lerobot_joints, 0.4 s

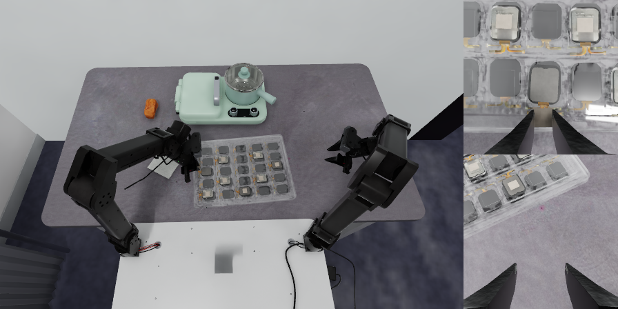R joints -36 98 73 -75 -37 -107, 279 -384 124, 23 57 -79, 92 -39 -1, 43. L joints -27 96 58 -35 19 54, 273 95 52, 4 -41 -91, -99 -10 1, 16. Camera -145 -11 916, 48 -3 -88, -3 -100 2
{"right_j1.pos": -36.2, "right_j2.pos": 98.4, "right_j3.pos": 72.9, "right_j4.pos": -74.6, "right_j5.pos": -37.0, "right_j6.pos": -107.4, "right_grip.pos": 49, "left_j1.pos": -27.3, "left_j2.pos": 96.4, "left_j3.pos": 57.8, "left_j4.pos": -35.5, "left_j5.pos": 19.2, "left_j6.pos": 53.7, "left_grip.pos": 18}

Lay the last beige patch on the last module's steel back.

{"right_j1.pos": -36.4, "right_j2.pos": 98.1, "right_j3.pos": 72.7, "right_j4.pos": -74.3, "right_j5.pos": -37.4, "right_j6.pos": -107.7, "right_grip.pos": 94, "left_j1.pos": -29.3, "left_j2.pos": 98.8, "left_j3.pos": 59.1, "left_j4.pos": -34.5, "left_j5.pos": 19.1, "left_j6.pos": 53.7, "left_grip.pos": 12}
